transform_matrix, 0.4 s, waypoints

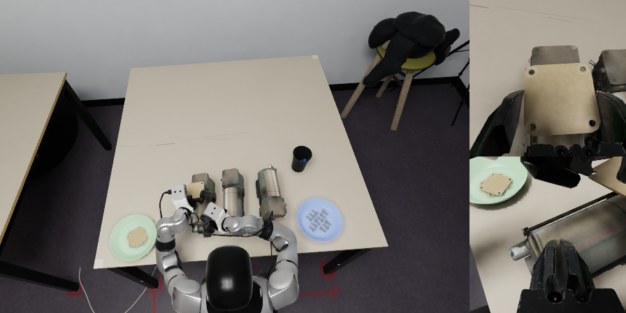R 285 106 142, 44 74 -51, 86 -51 0, 4. L 375 129 179, 84 -23 -49, -10 -96 27, 70. Camera -86 -8 1174, 52 -2 -85, -7 -100 -2
right matrix: 0.265 0.858 0.440 0.285 0.435 -0.514 0.739 0.106 0.860 -0.004 -0.510 0.142; gripper: 0.004
left matrix: 0.532 -0.100 0.841 0.375 0.178 -0.958 -0.226 0.129 0.828 0.270 -0.491 0.179; gripper: 0.070

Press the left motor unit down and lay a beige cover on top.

right matrix: 0.275 0.862 0.426 0.283 0.458 -0.507 0.730 0.105 0.845 -0.006 -0.535 0.137; gripper: 0.003
left matrix: 0.526 -0.119 0.842 0.378 0.169 -0.956 -0.241 0.118 0.833 0.269 -0.483 0.181; gripper: 0.029
